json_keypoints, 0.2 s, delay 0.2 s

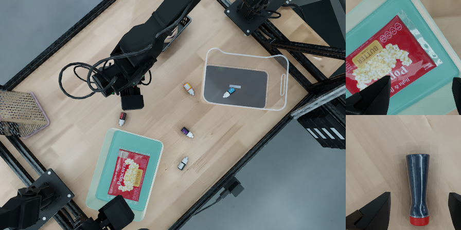R 86 26 57, 22 28 -94, 81 -58 2, 39. L -171 294 173, -7 -5 -100, 11 99 -6, 41. Camera -127 25 699, 6 -6 -100, -68 -73 1
{"right": {"points": [59.3, -7.0, 168.9, 61.7, 43.4, 56.1, 109.6, 9.2, 57.2]}, "left": {"points": [-162.8, 300.4, 292.3, -168.0, 324.5, 170.9, -174.8, 263.9, 174.5]}}

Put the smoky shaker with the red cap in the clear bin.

{"right": {"points": [64.4, -5.2, 152.6, 64.8, 45.9, 40.0, 114.9, 12.8, 41.1]}, "left": {"points": [-162.8, 300.6, 292.1, -167.9, 325.0, 170.7, -174.8, 263.8, 174.4]}}
